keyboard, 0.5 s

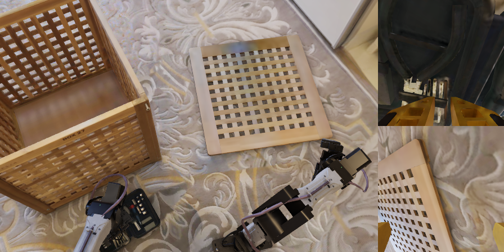R 457 1162 397, 10 81 58, -16 59 -79, 94. L -239 1247 180, 0 100 -3, 72 2 70, 13. Camera 1293, 0 91 41, 100 0 0

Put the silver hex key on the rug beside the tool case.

R> x1 L> f12 s2 x1
